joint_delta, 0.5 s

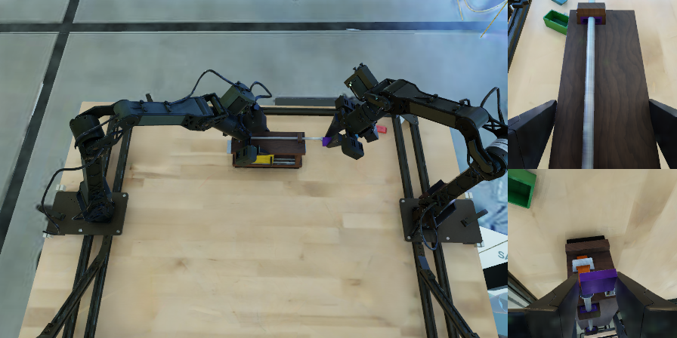R joints -50 89 59 -41 -32 136, 197 -184 125, -13 57 -81, -99 -1 15, 28. L joints 31 110 74 -13 20 23, 194 -2 112, 1 -71 -71, -100 0 -1, 70. Camera -311 15 1023, 42 1 -91, 2 -100 0

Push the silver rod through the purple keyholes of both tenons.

R510510507510499511486 L500500500500500500486
